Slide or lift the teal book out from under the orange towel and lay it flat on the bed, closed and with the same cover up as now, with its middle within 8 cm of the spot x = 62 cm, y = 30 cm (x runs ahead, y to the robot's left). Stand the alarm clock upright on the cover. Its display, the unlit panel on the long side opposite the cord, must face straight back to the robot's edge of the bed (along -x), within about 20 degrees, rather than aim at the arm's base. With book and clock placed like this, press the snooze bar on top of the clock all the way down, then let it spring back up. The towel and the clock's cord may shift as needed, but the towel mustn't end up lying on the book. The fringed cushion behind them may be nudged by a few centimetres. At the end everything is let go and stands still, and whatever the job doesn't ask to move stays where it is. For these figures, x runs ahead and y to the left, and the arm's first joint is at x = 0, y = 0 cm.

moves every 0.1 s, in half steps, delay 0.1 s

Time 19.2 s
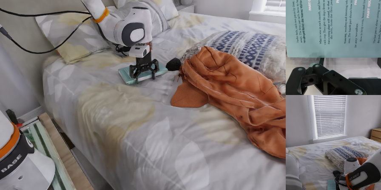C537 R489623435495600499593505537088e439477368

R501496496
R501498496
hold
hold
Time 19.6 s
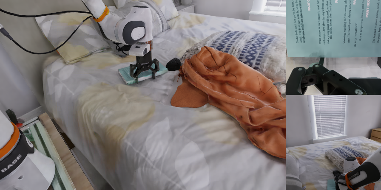C537 R489622435495600498593506536088e438477368

hold
hold
hold
R504484489
R507470481
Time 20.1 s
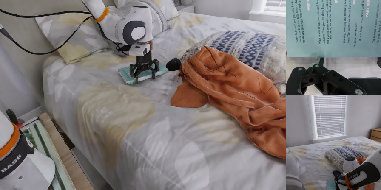C537 R489622434495600497593506536088e438477368

R506432483
R502398488
R507390505500470496500
R512396515497442490500
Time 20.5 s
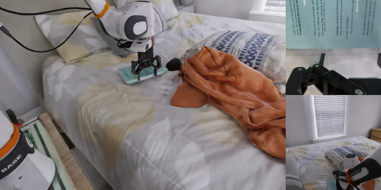C537 R493614435497600496592504539088e438474366

R518422526495418485500
R526444535493404485500
R534458542491396484500
R540464547491394484500
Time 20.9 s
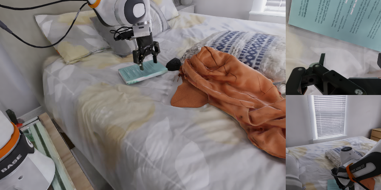C537 R497603440509599494567499574088e436470364

R545472553491392484500
R547480558491392484500
R552492566494392483500
R559504573495390483500
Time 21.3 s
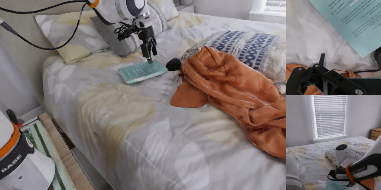C537 R504597446522597495519501598088e437472365

R568518576495390483500
R573528580495390483500
R569532579495398485500
R563532577497406486500
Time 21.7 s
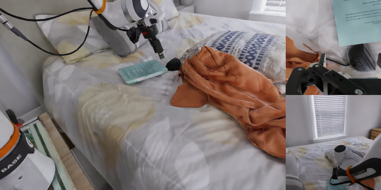C537 R514599455531595504467507594088e442477366

R551526565498426489500
R539520557501440492500
R521512542503460497500
R509506533504476500500
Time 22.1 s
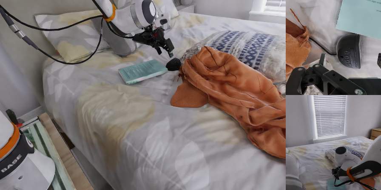C537 R521603461534593511440512579088e447483367

R502502524504484501500
R497500520506488502500
R496500516506490502500
R497500514506492502500
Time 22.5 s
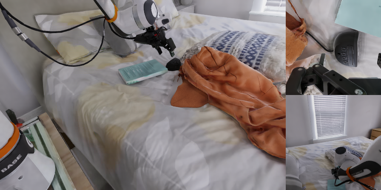C537 R522603463533593513437512577088e449485367

R499502508504494501500
R500502506
hold
hold
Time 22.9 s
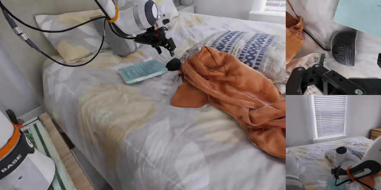C537 R522603464532593515435511575088e450485367

hold
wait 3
R516516504503498499500
R530532511506496500500
R545554517508494501500
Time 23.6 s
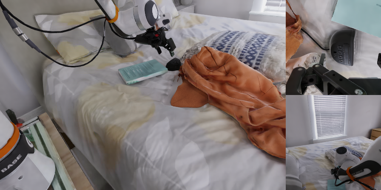C537 R523604465532593516434510574088e451488367

R556570523510492502500
R552576526508494501500
R545578527506498500500
R534570530
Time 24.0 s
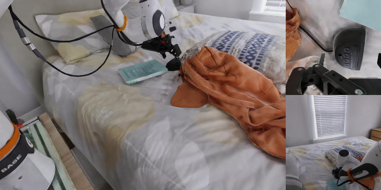C537 R530614466532593520432508573088e456497367

R524564532
R513542528
R508522520
R503508514
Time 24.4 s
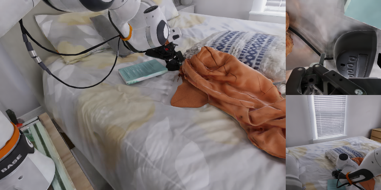C537 R533622469533592521432507573088e458507368

R501500509
R499498504
hold
hold
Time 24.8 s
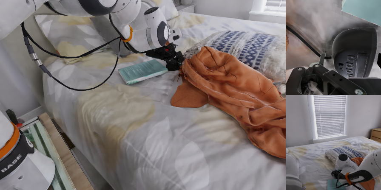C537 R533622470533592522432507573088e458509369

hold
hold
R498502499499500502460
R500502500499500502460
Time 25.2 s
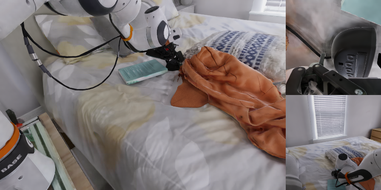C537 R533622470532592521432506573085e458509369

R500502500500500500460
R499500502500498500460
R497502503500498500460
R497502503500498500460
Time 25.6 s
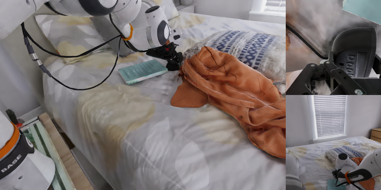C537 R534622470531593521432507573063e458509369

R497502503500500500460
R497502503500500500460
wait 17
R496480505
R493458508
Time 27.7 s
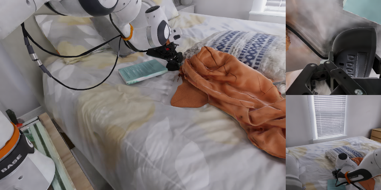C537 R533622470531593521432507573063e458509369

R488424510
R488390510
R479378499499490497490
R467380486496478499490
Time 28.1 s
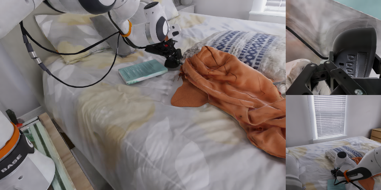C537 R532614474531592524430505572063e458505368

R435412463494452498490
R411442446493428495490
R396462434494412493490
R388474427495402492490
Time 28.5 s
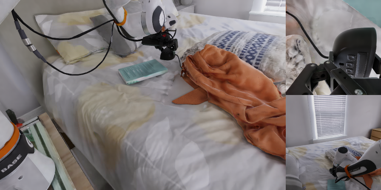C537 R522606475523592530412507548063e459494364

R385474426495398490490
R382472427497396490490
R381470429497396490490
R383470431498398489490
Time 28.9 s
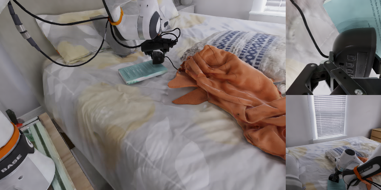C537 R506607469507593537400508497063e466487354

R391472437498406489490
R399478437498414489490
R420482445495432490490
R437486451495446490490
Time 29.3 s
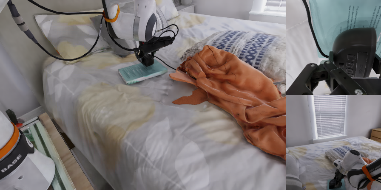C537 R492605464492592539412512455062e473485345

R462490458496466492490
R477492464496480492490
R488494468496490494490
R492494469496494494490
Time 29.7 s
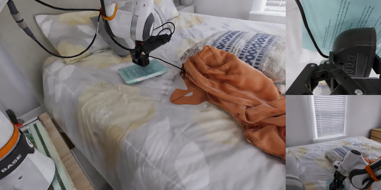C537 R488604463489592538418513444062e474484343

R493494472496496494490
R495494473496498494490
R496492475495498496490
R499490480
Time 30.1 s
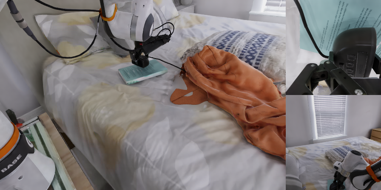C537 R487605461489592536420513442062e474483342

R501488485
R501492492
R500496496
hold
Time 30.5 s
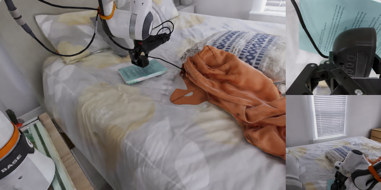C537 R487603459490593535420514441062e474481341

R501504503
R501504503
R502504505
R502504505
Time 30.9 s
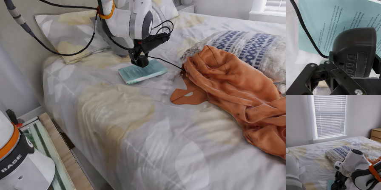C537 R487603459490593535420513442062e473481341

R502504505
R502504505
R502504505
R502504505
R500518500501500496490
R497532497
R494540498502500494490
R491542501
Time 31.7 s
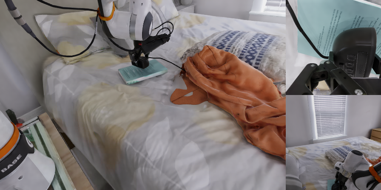C537 R487606457492594534420514441062e473481342

R492538504
R493534506
R497522508
R498512510
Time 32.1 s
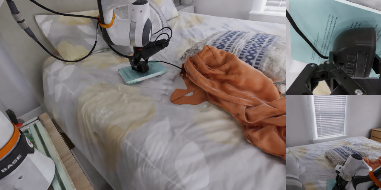C537 R486611457492594534420515441062e473483344

R498510510504502500525
R498510510504502500525
R497510508503500499525
R498508506503500499519
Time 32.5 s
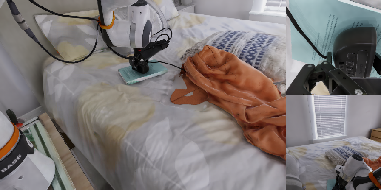C537 R486612457493593535420516442077e473484344

R499502504500500500510
hold
hold
hold
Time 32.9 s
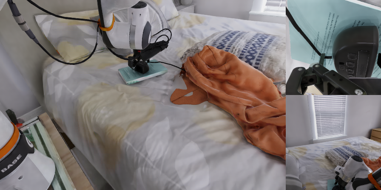C537 R486612458493593536420516442088e473484345

hold
hold
R500500496
R500500496
R500500496
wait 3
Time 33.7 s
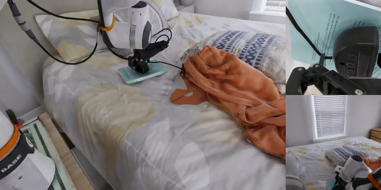C537 R486612458493593535420516442088e473484345

hold
hold
R501476503
R503456503
R514442509484498498500
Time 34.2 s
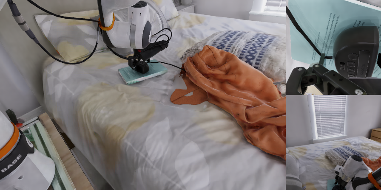C537 R486611459493593535420516442088e472484345

R526436512467496496500
R533444521453494495500
R533456531446492495500
R518476532461494496500
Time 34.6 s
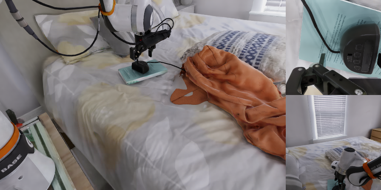C537 R491602458495599514421504439088e470482347

R508498531479494499500
R503518520493496502500
R507528509
R509526503
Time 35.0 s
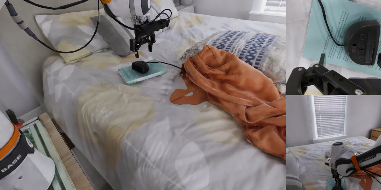C537 R491599462496600505422500438088e466484353

R507518505
R500510506
R497504508
R495500507
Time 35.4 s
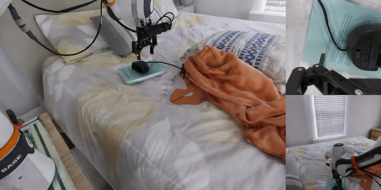C537 R492602462495600505422499437088e466486354

R497498503
hold
hold
R501500496
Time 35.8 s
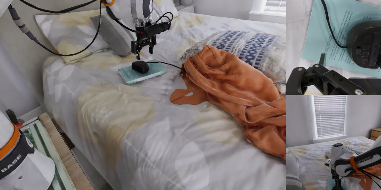C537 R492602463495600505423499437088e466487355

hold
hold
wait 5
R498510499500494500500
R496520499500488500500
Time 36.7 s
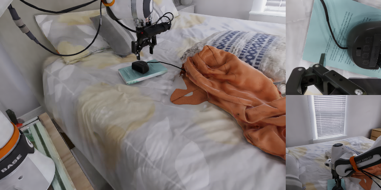C537 R492602462495600505423499436088e466487355

R496530499500490500500
R497536501500494500500
R499540502
R502540505
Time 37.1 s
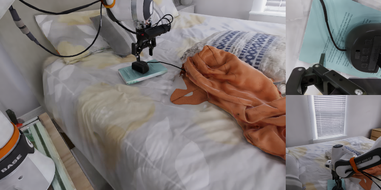C537 R491605461494600504425498434088e466488355

R504530508
R505520510
R505514510
R505514510
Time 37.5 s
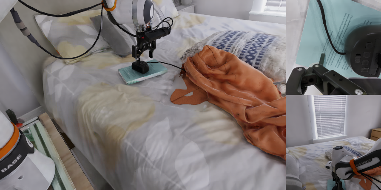C537 R491607461493600504425498434088e467489355

R505514510
R505514510
R505514510
R505514510
R504514508
R503514503
R503514503
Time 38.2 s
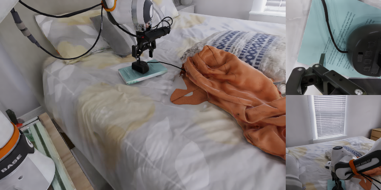C537 R491607462495600504426499433088e466489356

R502514501
R502514501
R501514498
R501514498
R501514498
R501514498
R501514498
R501494498
R501472498
R497436497
R495398492
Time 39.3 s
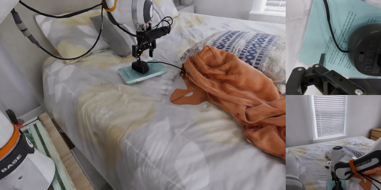C537 R492607463495600505426499433088e466488355

R482360480
R469334463
R458334446
R453342431492500504500
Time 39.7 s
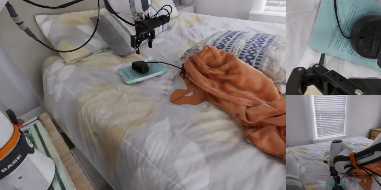C537 R491589466496600508426503433088e464481353

R455374430492500504500
R459400432492500504500
R467436439490502503500
R473462445490502503500
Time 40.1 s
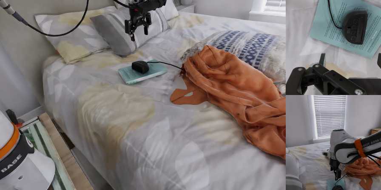C537 R488574463497600508426503433088e461471348

R477476453492502504500
R479480458492502505500
R482478461494502504500
R483476464494502504500
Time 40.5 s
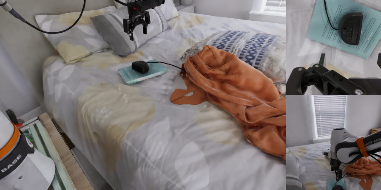C537 R487574461496600507426502433088e460469346

R486476469495502502500
R489480477
R492488486
R496496494
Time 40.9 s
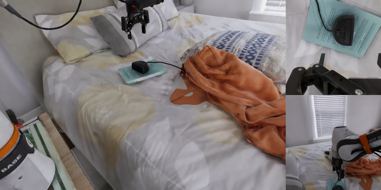C537 R485571457495600505426500433088e460466344

hold
R502504505
R504504506
R504502508
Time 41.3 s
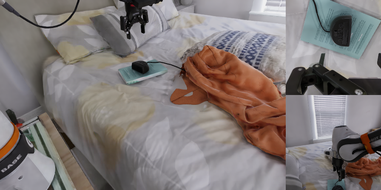C537 R485571456495600504426500433088e459465344

R502502507
R502502507
R502502507
R502502507
R502502507
R502502507
R502502507
R502502507
R500502506
R499500504
hold
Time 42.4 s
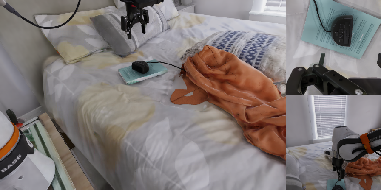C537 R485571457495600505425499433088e459466344

hold
hold
hold
hold
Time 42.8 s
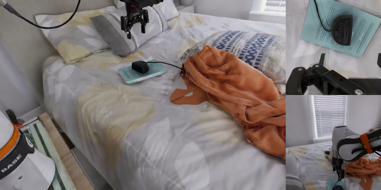C537 R485571457495600505425499433088e460466344

done
